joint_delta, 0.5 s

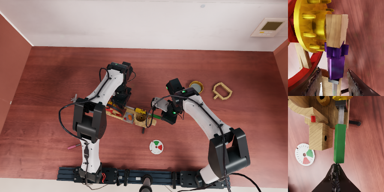R joints 22 102 72 -60 -23 -47, 270 -63 104, -15 37 -92, 92 -29 -26, 0. L joints -16 124 101 -82 4 -87, 341 142 86, -27 1 -96, 92 -31 -25, 35. Camera 47 17 934, 38 2 -93, 4 -100 -1

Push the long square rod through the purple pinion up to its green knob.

R508525528502502516500 L500500500500500500501
